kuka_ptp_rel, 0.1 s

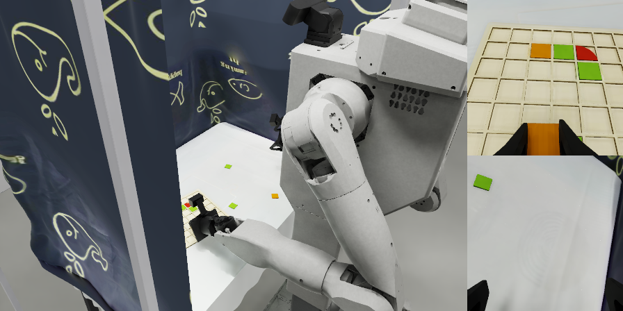R joints 37 -1 -8 141 42 -41 39, 359 -268 133, 77 -2 -64, 31 -86 40, 89. L joints -38 5 3 -124 1 27 14, 383 212 33, 84 -21 -51, -22 -97 4, 24. Camera -275 892 949, 48 -67 -56, -81 -59 0

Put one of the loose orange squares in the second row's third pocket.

L: PTP_REL {A1 -0.01, A2 0.01, A3 0.03, A4 0.48, A5 0.04, A6 -0.56, A7 0.04}
L: GRIP(22.5)
